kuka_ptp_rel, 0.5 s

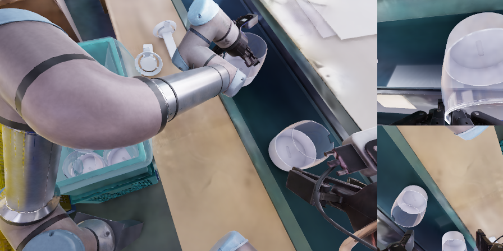R joints 60 -146 115 -84 -77 -28, 256 -193 415, 48 -1 -88, -2 100 -2, 88. L joints 61 -53 85 -162 -119 24, 714 -129 187, 25 -71 -66, 91 41 -9, 8. Camera 150 31 740, 41 3 -91, 22 -97 6

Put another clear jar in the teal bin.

R: GRIP(87.6)
L: PTP_REL {A1 3.63, A2 -8.89, A3 8.63, A4 -5.02, A5 -0.71, A6 -0.20}
L: GRIP(0.0)
